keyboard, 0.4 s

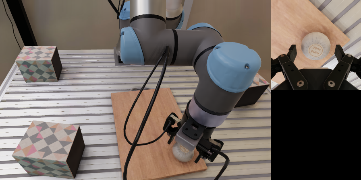R 166 470 248, 0 100 1, 78 1 -62, 81. Camera 512, 4 70 71, 100 -6 0

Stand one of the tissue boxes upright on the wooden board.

> d3 r33 w4 x1
